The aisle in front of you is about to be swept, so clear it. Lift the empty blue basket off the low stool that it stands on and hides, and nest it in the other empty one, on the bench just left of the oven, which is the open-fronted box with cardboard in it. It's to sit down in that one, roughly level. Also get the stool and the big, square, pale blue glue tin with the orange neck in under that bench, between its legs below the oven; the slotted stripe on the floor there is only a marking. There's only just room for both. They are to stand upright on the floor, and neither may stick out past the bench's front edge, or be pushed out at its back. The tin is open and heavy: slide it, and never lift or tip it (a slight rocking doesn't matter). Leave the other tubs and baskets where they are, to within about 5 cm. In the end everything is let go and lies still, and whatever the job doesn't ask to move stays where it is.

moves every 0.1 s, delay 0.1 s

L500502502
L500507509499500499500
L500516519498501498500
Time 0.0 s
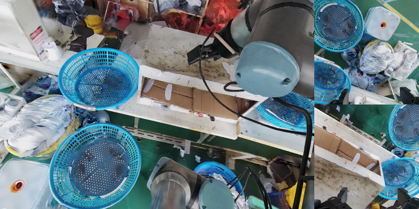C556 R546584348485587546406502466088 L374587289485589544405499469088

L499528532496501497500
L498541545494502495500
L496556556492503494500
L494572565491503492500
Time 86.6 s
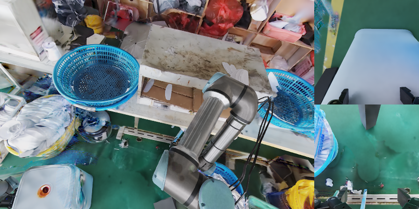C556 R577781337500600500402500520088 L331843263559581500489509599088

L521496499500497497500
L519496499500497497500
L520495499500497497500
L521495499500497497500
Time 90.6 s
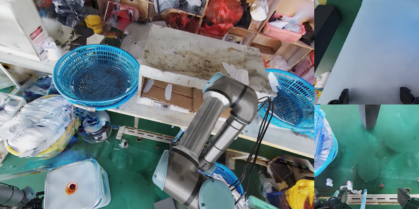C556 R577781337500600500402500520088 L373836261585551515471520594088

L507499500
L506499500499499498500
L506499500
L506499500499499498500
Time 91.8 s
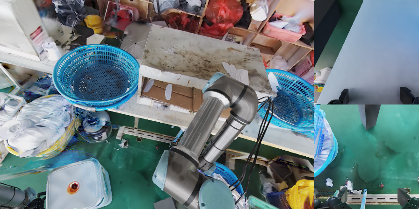C556 R577781337500600500402500520088 L376835261586548517470522593088

L503499500
L502499500
hold
L500500500
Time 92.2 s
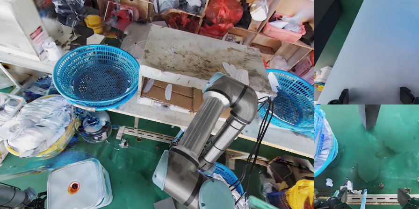C556 R577781337500600500402500520088 L377835261586547517470523593088

hold
hold
hold
hold
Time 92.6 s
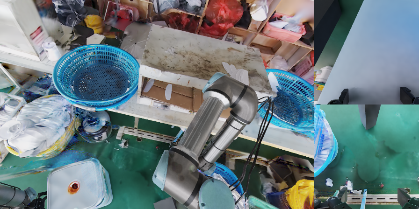C556 R577781337500600500402500520088 L377835261587547517470523593088

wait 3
L497501499
L494503498
L494509498500500499500
L495514499500499498500
L496519499
L498522500499499497500
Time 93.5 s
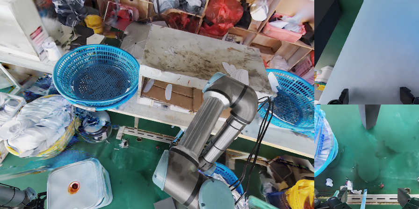C556 R577781337500600500402500520088 L375837261587546517470523593088

L498524500
L498524501
L498525501500499497500
L499524501
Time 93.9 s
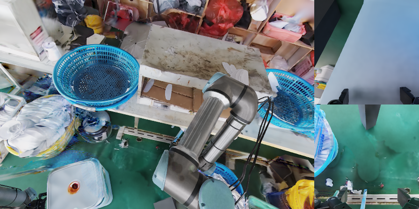C556 R577781337500600500402500520088 L375843261588545517470524592088

L500524501500499497500
L502523502
L504522502
L507516503500500498500
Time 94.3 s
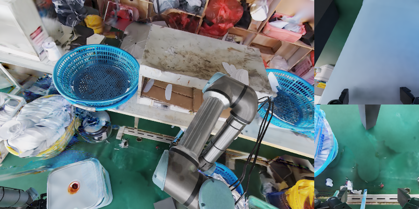C556 R577781337500600500402500520088 L375848261589543517470525592088

L509510503
L510504503500499498500
L511500502
L512498502
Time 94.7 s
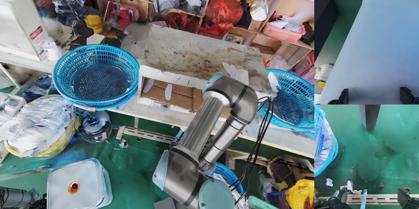C556 R577781337500600500402500520088 L377851262589541518470525592088

L514497502500498498500
L518497502500497498500
L520497503501497497500
L522497503501496497500
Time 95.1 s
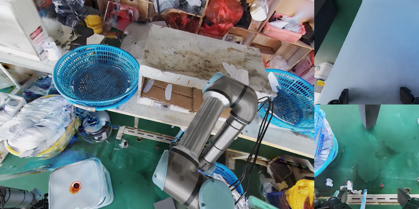C556 R577781337500600500402500520088 L380851262589540519469525592088

L523497503501496497500
L524496503501496497500
L524496503501496497500
L524496503500497498500
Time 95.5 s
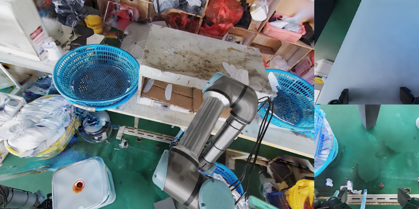C556 R577781337500600500402500520088 L385850263590538522467525591088

L524497503500497498500
L524497503499497499500
L524497503499497499500
L524497503499497499500
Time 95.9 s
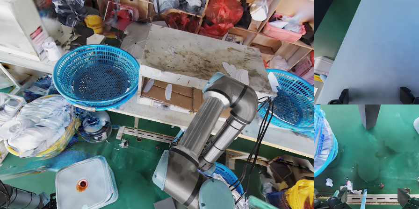C556 R577781337500600500402500520088 L391849264590537525465526590088

L524496503499497500500
L524496504499497500500
L524496504498497500500
L523496504498498500500
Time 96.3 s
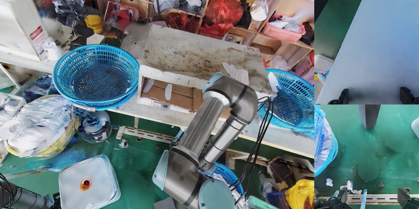C556 R577781337500600500402500520088 L397848264589537527462527589088

L523496504497498501500
L523496504496498502500
L523497504495499503500
L523497504494499503500
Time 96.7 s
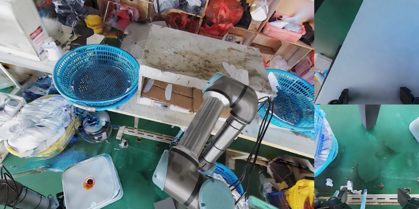C556 R577781337500600500402500520088 L401848265588538527461528588088

L523496504494499503500
L522496504494499503500
L523496504494499503500
L523496504494499504500
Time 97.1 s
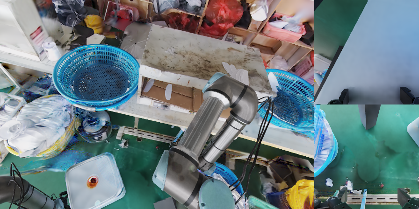C556 R577781337500600500402500520088 L407847266587542526459531586088

L522496504494499504500
L523496504493499505500
L523496504493500505500
L522497504493500505500
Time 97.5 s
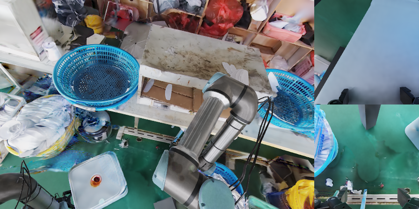C556 R577781337500600500402500520088 L412846267585546525457534584088

L522497505492500505500
L522497505492500506500
L522497505492500506500
L522496505493500506500
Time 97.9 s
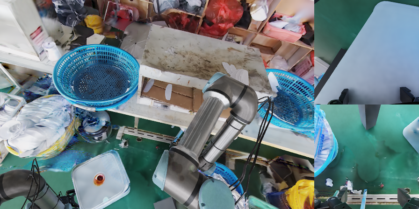C556 R577781337500600500402500520088 L418846268583552521456538581088

L522496506494500505500
L521496506495500505500
L522496506495500505500
L522496506495500505500
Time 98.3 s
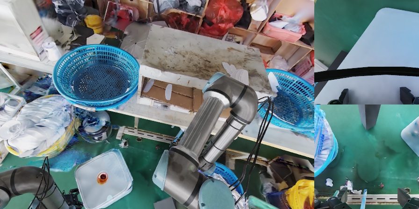C556 R577781337500600500402500520088 L422845269581556518454540579088

L521496506495500505500
L522496506496500505500
L522496507496500505500
L521496507496500505500
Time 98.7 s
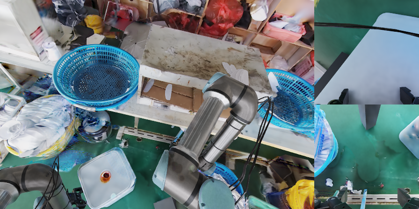C556 R577781337500600500402500520088 L428844271578561516452541577088

L522496508496500504500
L522496508497499504500
L522496508497499504500
L522496508497499504500
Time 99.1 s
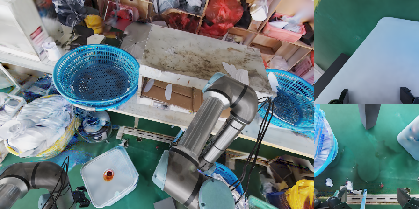C556 R577781337500600500402500520088 L433844272576564514451542576088

L522496508498499504500
L521496508498499503500
L521496509498498503500
L520496509498498503500
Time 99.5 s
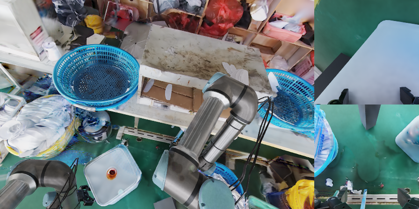C556 R577781337500600500402500520088 L438843274573567513449542575088

L519496508498498503500
L517497508498499502500
L516497507
L514497507499499501500
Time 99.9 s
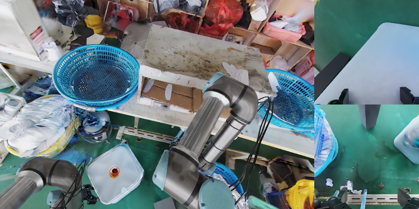C556 R577781337500600500402500520088 L443843275571569512446542573088

L514497507
L513497508
L511497508501498501500
L510497507
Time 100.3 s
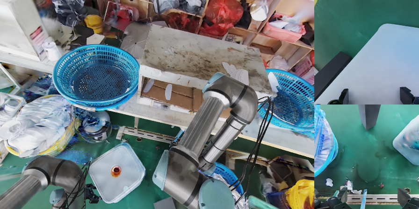C556 R577781337500600500402500520088 L445842276571569512446543572088

L508497505
L507498505
L507498504
L507498504
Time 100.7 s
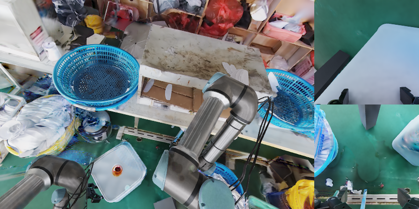C556 R577781337500600500402500520088 L447842277570570514445542572088

L506498504
L506498504500499500500
L505498504
L505498504
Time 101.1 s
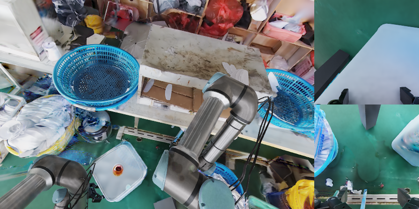C556 R577781337500600500402500520088 L449842278570570514444542572088

L505498504
L505498504
L505498504
L504498504
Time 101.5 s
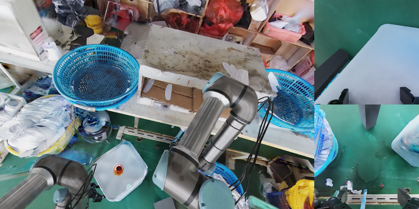C556 R577781337500600500402500520088 L450841278570570514444542571088

L504498504
L504498504
L505498504500499500500
L505498505
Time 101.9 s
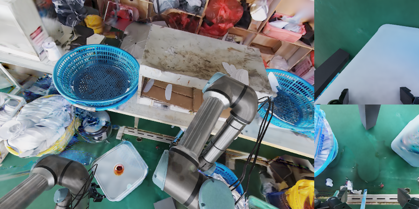C556 R577781337500600500402500520088 L450841278570570514444542571088

L504498504
L503498504
L502498504
L501498503
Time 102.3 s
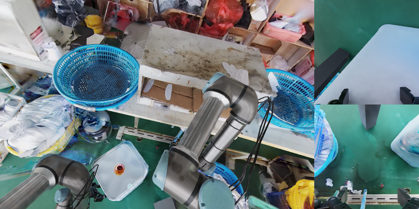C556 R577781337500600500402500520088 L451841279570570514443542571088

L501498503
L500500500
hold
hold
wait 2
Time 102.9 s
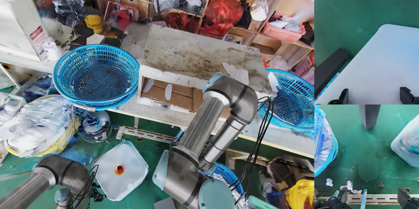C556 R577781337500600500402500520088 L451841279570570514443542571088

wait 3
L502499501
L503498502
L506498503500499500500
L507497503
L510496505500498500500
L513496505499498500500
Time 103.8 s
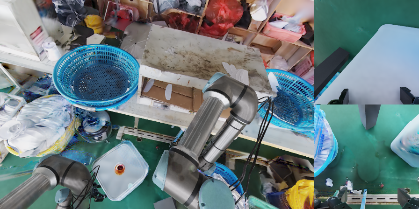C556 R577781337500600500402500520088 L452841279570570515443542570088

L516496507499497499500
L519496508499497499500
L521496509499496498500
L522497510500496498500
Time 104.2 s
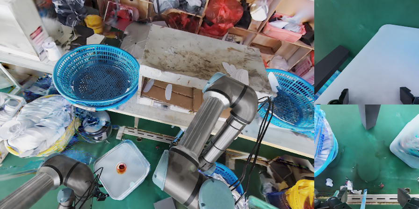C556 R577781337500600500402500520088 L456840280570570516441543568088

L523497510500495498500
L523497510501495498500
L523497511501494497500
L523497511501494496500
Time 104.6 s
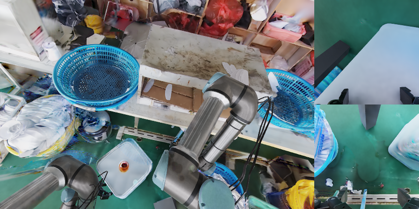C556 R577781337500600500402500520088 L461840282570569518439544566088

L523497511502494495500
L523497511502494495500
L523496511502493494500
L523496512502493494500
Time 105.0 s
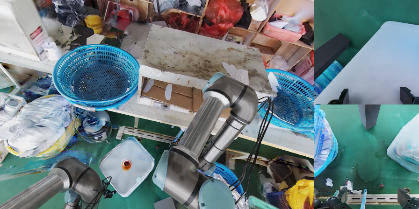C556 R577781337500600500402500520088 L466839285571566523437545563088

L523496512502493494500
L523496512503492493500
L523496512503492493500
L518497510502494495500
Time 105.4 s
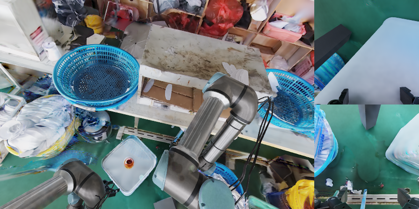C556 R577781337500600500402500520088 L471838287573562528436548560088

L518497510502494494500
L518497510503494494500
L519497511503493494500
L520496512503493493500
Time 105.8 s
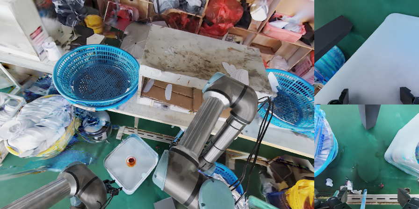C556 R577781337500600500402500520088 L476838290574558534435550558088

L521496513503492493500
L522496514503492493500
L522496514503492493500
L522496514502493494500
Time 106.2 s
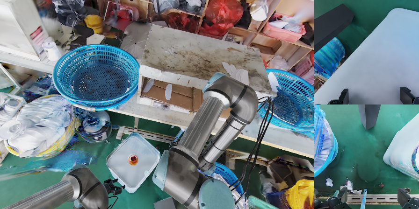C556 R577781337500600500402500520088 L481837292575553540434552554088

L522496514502493494500
L522496514501494495500
L522496514501494495500
L521496514500494495500
